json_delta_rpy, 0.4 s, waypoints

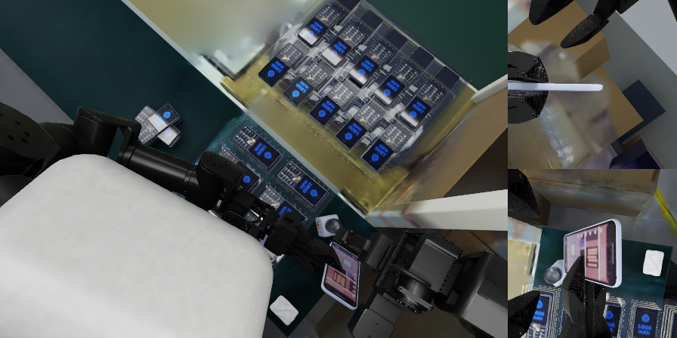R 293 -236 222, 0 0 -100, -18 98 0, 92. L 236 -231 181, 18 -98 0, -77 -14 -62, 8. Camera 183 -34 891, 13 12 -99, 69 -73 0

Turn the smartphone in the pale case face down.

{"right": {"position": {"x": 2.8, "y": 0.4, "z": 7.8}, "rotation": {"roll": 0.0, "pitch": -0.2, "yaw": -0.1}}, "left": {"position": {"x": -2.6, "y": -1.0, "z": 0.3}, "rotation": {"roll": -3.1, "pitch": 15.0, "yaw": -0.8}, "grip": 0.00}}
